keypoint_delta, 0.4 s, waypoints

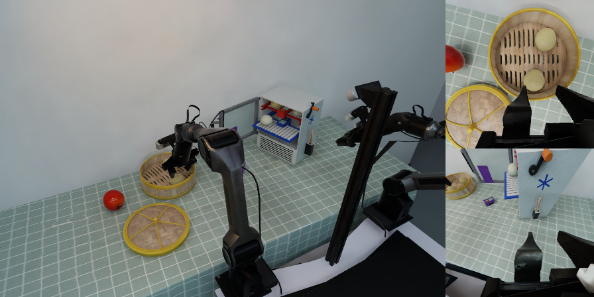R 446 639 969, -50 66 56, 74 0 67, 52. L -164 741 910, -21 94 27, 77 -1 64, 62. Camera 841, 0 58 82, 100 0 0

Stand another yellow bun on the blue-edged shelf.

R500500500497500497504500503 L488551510501502498501501498
